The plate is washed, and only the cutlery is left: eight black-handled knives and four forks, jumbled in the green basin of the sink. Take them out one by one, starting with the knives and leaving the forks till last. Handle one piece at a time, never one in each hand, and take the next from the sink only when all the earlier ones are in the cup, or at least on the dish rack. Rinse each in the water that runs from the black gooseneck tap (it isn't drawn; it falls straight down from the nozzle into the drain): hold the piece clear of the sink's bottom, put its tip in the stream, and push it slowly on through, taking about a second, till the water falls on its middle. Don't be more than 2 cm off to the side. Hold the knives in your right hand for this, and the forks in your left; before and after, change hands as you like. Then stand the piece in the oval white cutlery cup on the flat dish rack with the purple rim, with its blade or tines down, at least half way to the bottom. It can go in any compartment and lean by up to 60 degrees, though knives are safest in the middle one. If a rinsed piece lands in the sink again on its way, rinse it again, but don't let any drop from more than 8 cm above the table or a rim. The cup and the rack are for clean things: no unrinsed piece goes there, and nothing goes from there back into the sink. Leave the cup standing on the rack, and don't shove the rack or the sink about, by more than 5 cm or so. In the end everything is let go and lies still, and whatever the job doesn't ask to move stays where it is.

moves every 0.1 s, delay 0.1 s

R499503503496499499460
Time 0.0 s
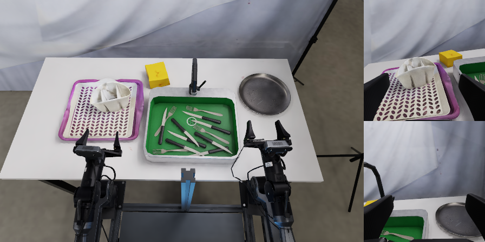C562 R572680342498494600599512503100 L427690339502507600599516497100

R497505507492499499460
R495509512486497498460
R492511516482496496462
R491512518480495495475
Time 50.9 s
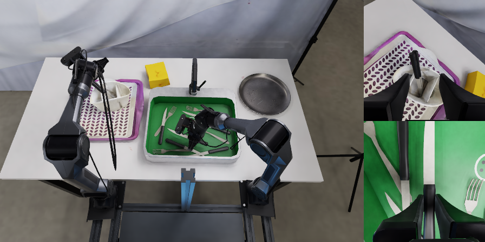C562 R514732348487599510541496591015 L408681399469576558576483563042

R522477539521494501490
R523484541523492500490
R523486542524490500490
R522487541525489500490
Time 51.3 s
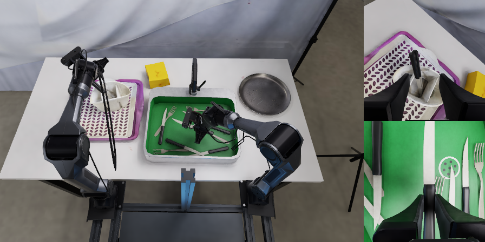C562 R521727359485595529536478591015 L408681399469576558576483563042

R522486540525488499490
R521486538524487498490
R520485536524486498490
R519484534523485498490
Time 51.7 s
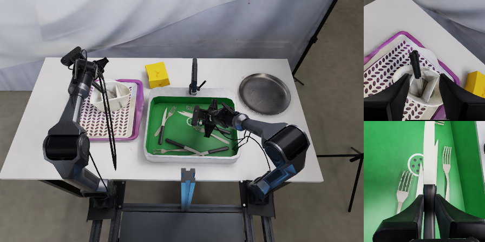C562 R528726371481586548524456587015 L408681399469576558576483563042

R518484532523484498490
R517482530523484497490
R516481528523483497490
R516481526522483498490
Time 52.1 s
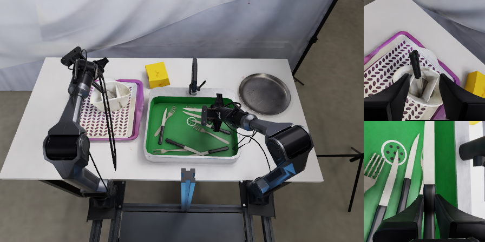C562 R535724381474574562508437578015 L408681399469576558576483563042

R516481524521482499490
R515482520520482499490
R514484516518483500490
R508488510513487500490
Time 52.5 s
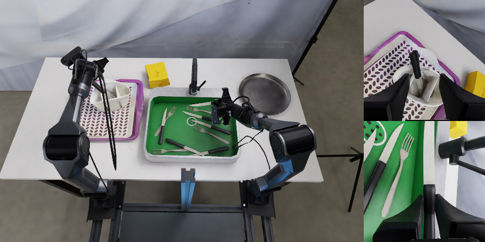C562 R542718390461557572493420560015 L408681399469576558576483563042

R508486509513486500490
R510484509515485501490
R508480508518484502490
R502476506520483503490
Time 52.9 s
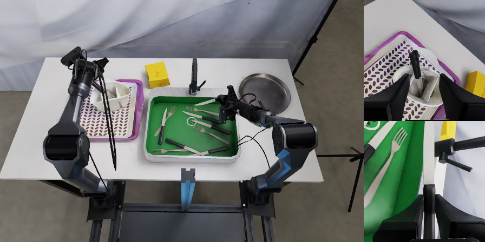C562 R545715393450547573485412546015 L408681399469576558576483563042

R498480505515488503490
R497486503508493502490
R498491503504497501490
R500494503
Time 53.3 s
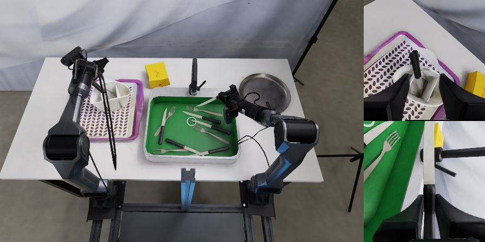C562 R545711394442538572483408535015 L408681399469576558576483563042

R500494503
R500494503
R500495503
R500497502
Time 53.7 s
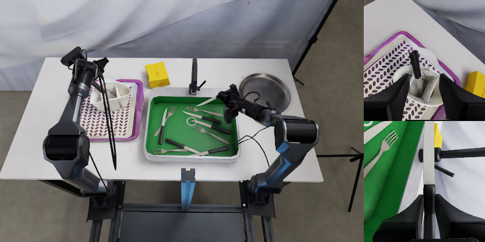C562 R545710395441536572483407533015 L408681399469576558576483563042

hold
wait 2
R496500498
R492500495
R484500491 L506500499499502500500
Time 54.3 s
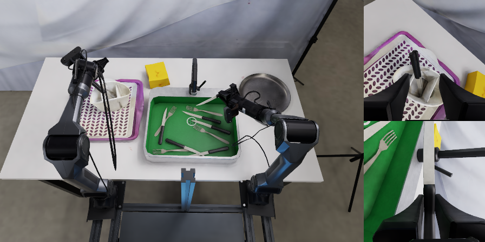C562 R544710395441536572483407532015 L408681399469576558576483563042

R479501488 L512501497497505500500
R477501486 L522502495495509500500
R477501485 L529502493494512499500
R478501485 L533502491494514499500
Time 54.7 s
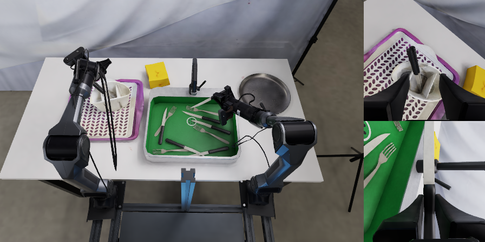C562 R537710392440535572484407532015 L412682398473578557579484559042

R479501485 L534501491494514499500
R479501485 L534501491494515499500
R479501485 L534502490494515499500
R478501485 L534502490495515499500
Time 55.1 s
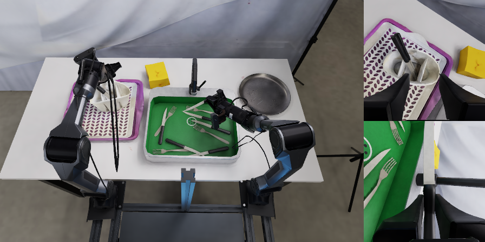C562 R528710387440535572484407532015 L424682395484582555588487545042

R479501485 L534502489495516499500
R479502485 L534502489495516499500
R479502484 L534502489495516500500
R479502484 L534502489495516499500
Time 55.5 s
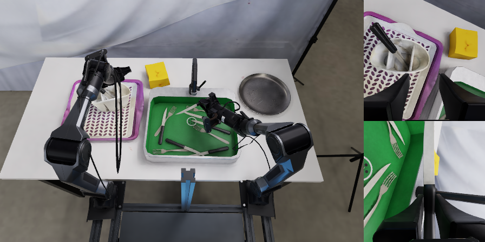C562 R521709383440535572484407532015 L434683392493585553594488532042

R479501484499500499490 L534501489496516499500
R477500485504494495490 L534501488496517499500
R475498486508488491490 L534501488496517499500
R474497488511484488490 L534500488496517499500
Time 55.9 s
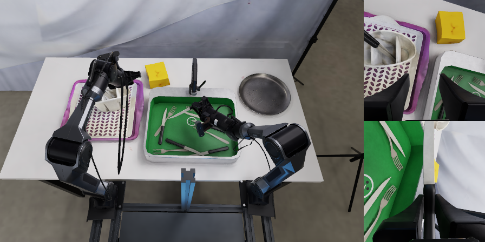C562 R514709379438534571481406529015 L444684389503587549598488515042

R473496490513483488490 L534500488497517499500
R472497490514481487490 L534502487497517498500
R472497490515481487490 L534503487497517498500
R472496491515481488490 L534503487497517498500
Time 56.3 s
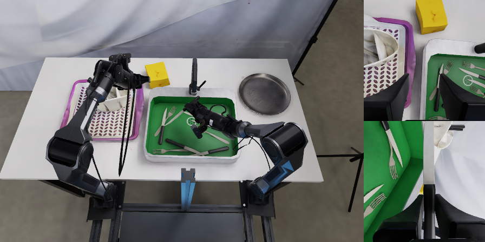C562 R505707377430533564466407510015 L455683385513588545599487497042

R473495491516481488490 L534503487497517499500
R473495491516481489490 L534503487497518498500
R473495490517481489490 L534505487497518498500
R474495490517481490490 L534506487497517498500
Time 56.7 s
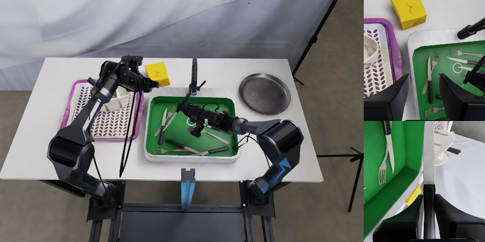C562 R497705376422531554455412486015 L465683380523588541597485479042

R474494490517481490490 L534506487498517498500
R475494490518481491490 L534507488498517498500
R475494490518482491490 L534508488498517498500
R482496491513487494490 L533512490498515498500
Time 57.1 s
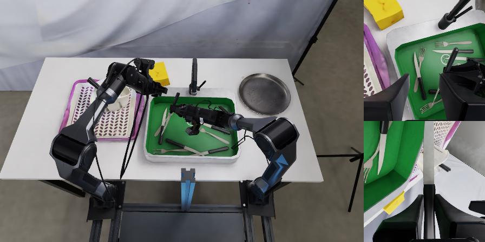C562 R488702373414531541452423458015 L477685376533588533590482460042

R490498494507493497490 L533514492499514498500
R495500495502497499490 L527519498499509498500
R497500496 L520521503500505498500
R497500497 L514522505
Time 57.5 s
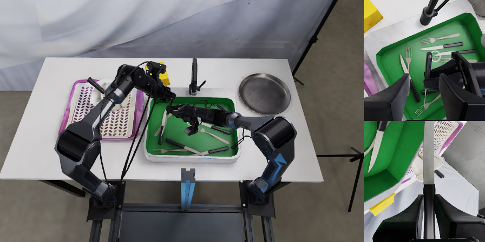C562 R486702373413530539453427451015 L485688374538588529584480450042

R497500497 L509518503
R498499497 L507516502
R498499498 L507515502
L507515502
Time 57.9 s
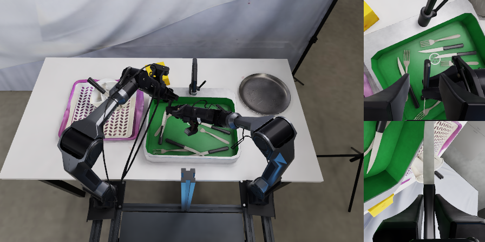C562 R485702372413530538453427451015 L487692376539587529584480449042

L507515501
L506515501
L506515501
L506514501
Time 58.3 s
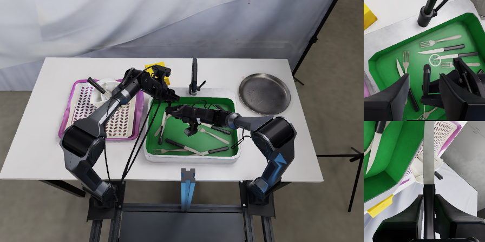C562 R485702372412530537453427450015 L488695377539587529584480449042

L505512500
L504509499
L503508498
L503507498
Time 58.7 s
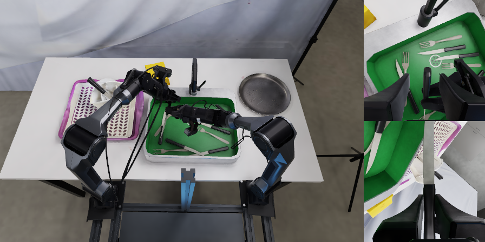C562 R485702372412530537453427450015 L489696377539587529584480449042

L503507498
L503507498
L502506499
L501504500
hold
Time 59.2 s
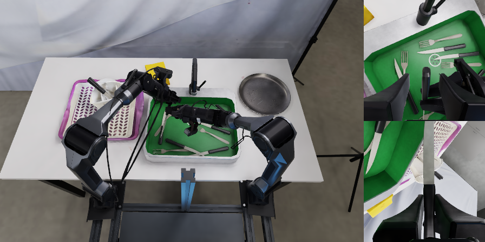C562 R485702372412530537453427450015 L489698377539588528583479449042

hold
hold
hold
L500500500500500500460
L500500500500500500460
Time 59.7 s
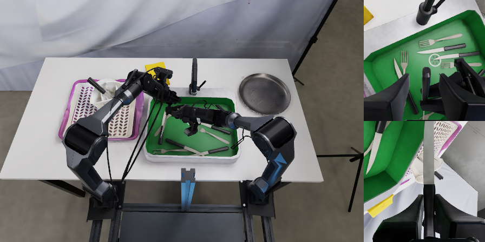C562 R485702372413531538453427450015 L490698377539588528583479449034

L500500500500500500474
L499500500500500501491
L499500500500500501491
L499500500500500500491
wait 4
R500500500500500500518 L499500500
R500500500500500500518 L500500501
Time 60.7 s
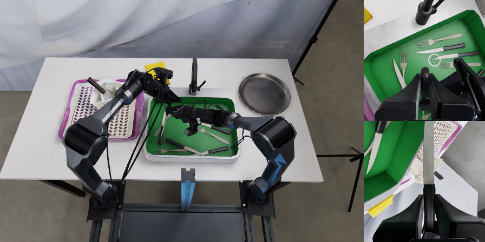C562 R485702372413531538453427450018 L490698377539588528583479449010

R500500500500500500514
hold
R507498497 L497492498
R514495494 L494485496
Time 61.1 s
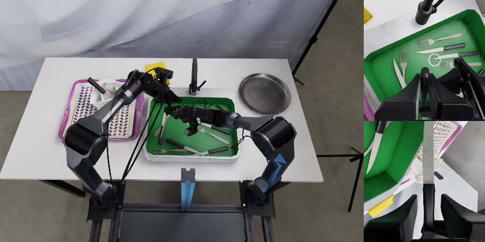C562 R485701372412530538453427450032 L490698376539588528583479448010

R525495489 L485477498500496501491
R534496486497502499500 L476469502502493501491
R536503492492508498500 L467469510503487501491
R533510499488514497500 L462474515504483501491
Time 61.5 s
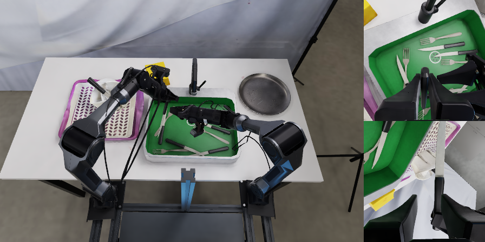C562 R492698369413530539452428450032 L486693376538588528585479451010

R531518507485519497500 L459479518504481502491
R531523511483521496500 L459482519505480502491
R530523512482522497500 L458483519506479501491
R529522511482523498500 L458483520506479501491
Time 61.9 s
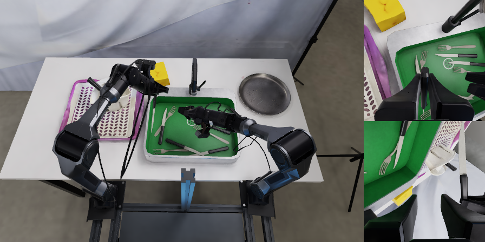C562 R501701371422539549443424469032 L473688381529588538593483468010

R528521510482523499500 L458485520507478500491
R528522508483523499500 L458486520507478500491
R526521506483522499500 L458486520508479500491
R526521504483522500500 L458486520508479500491
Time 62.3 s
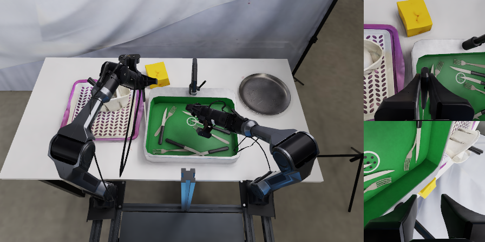C562 R511707375438550560437423499032 L459684388517585549599485492010

R526520503482522500500 L458486520508479500491
R525519502483522501500 L457486519509479500491
R524517502483522501500 L457485518509480500491
R523515502484522502500 L457485518510480500491
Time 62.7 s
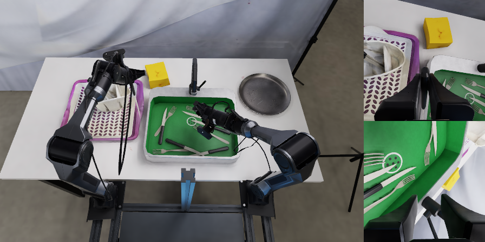C562 R519712376451560563438425524032 L447682393506582557598485511010

R523513501484522503500 L457485517510481500491
R522513500484522503500 L456484517511481500491
R522513499484522502500 L456484516511482500491
R522513498484522502500 L456484516512482500491
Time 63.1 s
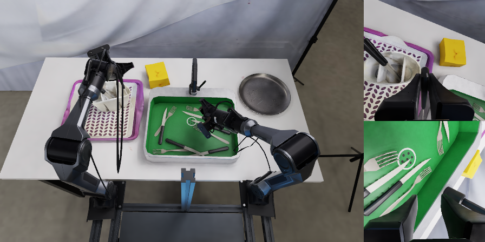C562 R526716376464570562448430549032 L434679399493577564594484530010

R522514497483522502500 L456484515512483500491
R522515496483522503500 L456485515512483501491
R523515495483522502500 L456486515511484501491
R523517494482523502500 L456488515511485502491
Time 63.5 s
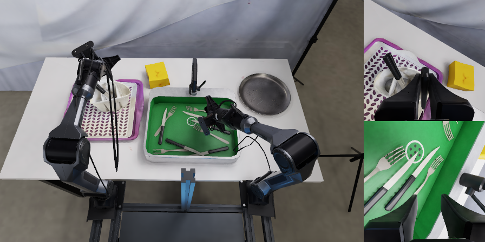C562 R532718375476578558463438569032 L420675404480569569587480545010

R523517493482523502500 L456490514511487503491
R523516492482522502500 L456490514511488505491
R522516490482522501500 L456493513510489507491
R521516489482522501500 L456497513509490509491
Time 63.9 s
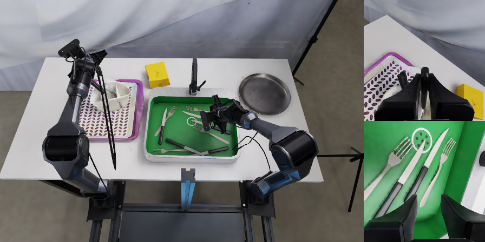C562 R538721373486587548482450585032 L406672408467561572580478555010

R521516488482522501500 L472511508506493507491
R521515488481522501500 L488523504504496505491
R520515487481522501500 L502532500502498502491
R520515486481522500500 L510535499
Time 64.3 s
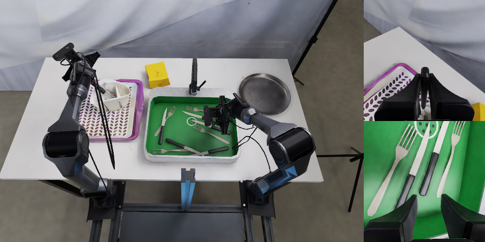C562 R544724369495594534503466594032 L396677409457555572577481561010

R514512489486515500500 L510522500
R513512489487514500500 L510520501
R512512489487513500500 L509518501
R512512489487513500500 L510520500
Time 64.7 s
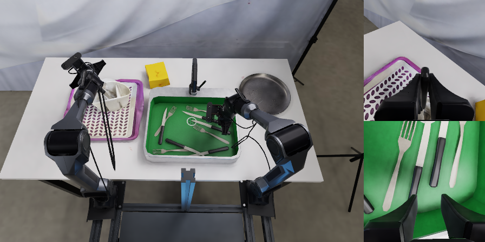C562 R548726366499597522519478596032 L399687409456554572577481561010

R509510491490510499500 L507514501
R508511491491508499500 L506511501
R508512492492508499500 L505510501
R508512493492508499500 L505510500
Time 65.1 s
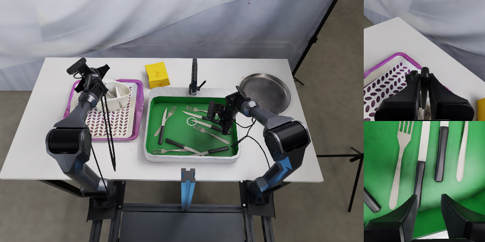C562 R550728365501599515528486595032 L401692408457554572577480561010

R507512493492507500500 L505510500
R507511493493507500500 L504509500
R506510493493506500500 L504508500
R506510493493506499500 L504508500
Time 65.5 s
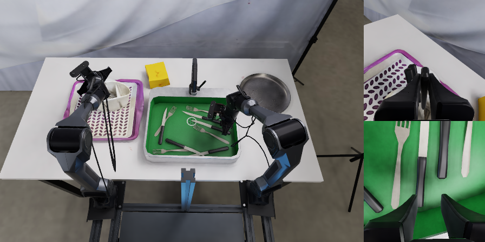C562 R551730364501600510533490594032 L403696408457554573577480561010

R506510493493506499500 L503508500
R505509494494505499500 L502505501
R504507495495504500500 L501502501
R504506495496503500500
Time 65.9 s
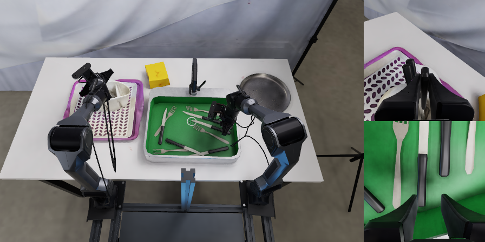C562 R552731363502600507536493593032 L404698408458554573577479560010

R503505495496502500500
R503505495496502499500
R503505495497502499500
R503504496497501499500
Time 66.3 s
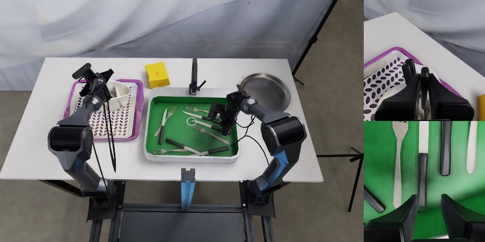C562 R552732363502600505537494593032 L404698408458553573577479560010

R502503498
R501502498
hold
hold
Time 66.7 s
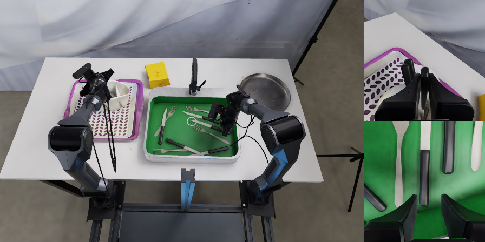C562 R553733362503600503538496592032 L404698408458553573578479560010

hold
R498504499501501500500 L500500500500500500533
R495510498501502501500 L500500500500500500533
R494517497500503501500 L500500500500500500524
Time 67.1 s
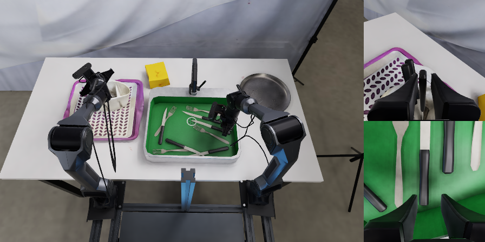C562 R553733361503600503539496592032 L404698408458553573578479560038

R493523496 L500500500500500500505
R494523497 L502495495
R495522498 L505489490
R497514499 L508482484
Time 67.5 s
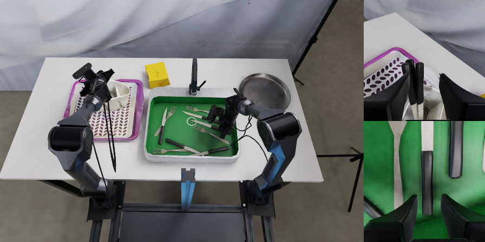C562 R552740361503600501542498591032 L405698407458553573578480559042

R497508499 L509478482
R497504498 L508479483
R497503498 L505486488
R498503498 L504489489
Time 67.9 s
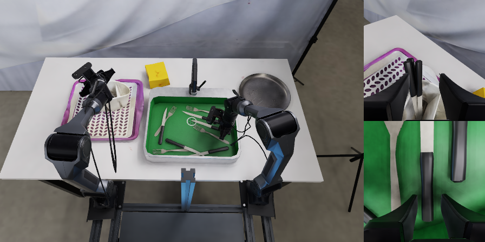C562 R552741361503600502542497591032 L407692403458552574578480559042

R498503498 L504490490
R498502498 L505489490
R499501499 L504490491
L504491492
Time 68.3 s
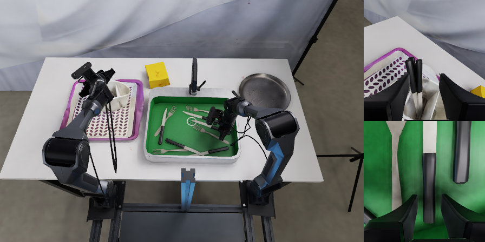C562 R551742360503600502541497591032 L408689401457553574578480560042

L503491493
L503491493
L503491493
L503493495
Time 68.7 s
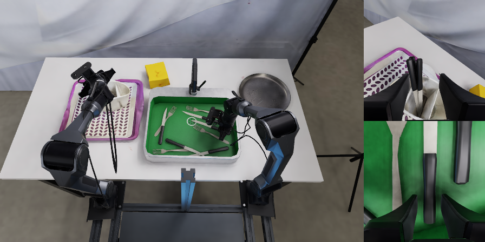C562 R551742360502600502541497591032 L409687399457553573578480560042

L502495497
L501496498
L501497499
L501496499
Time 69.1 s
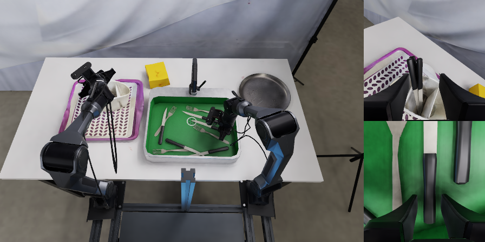C562 R551742360502600502541497591032 L410686398457553573578480560042

L501497499
L501498499
hold
hold
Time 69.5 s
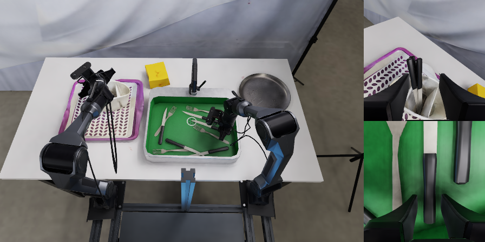C562 R551742360502600502541497591032 L410685398457553573578479560042

hold
hold
R500500500500500500468
R500500500500500500468
R500500500500500500482
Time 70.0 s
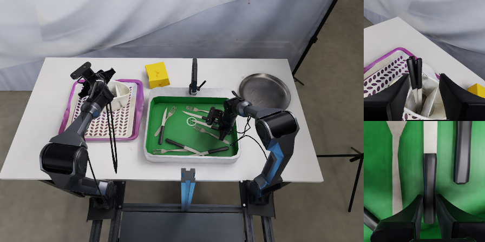C562 R551742360502600502541497591017 L410685398458553574578479560042

R500500499500500500485
R500500500500500500485
R500500500500500500485
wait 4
R499492500
R498484500
R496471500
R493459501
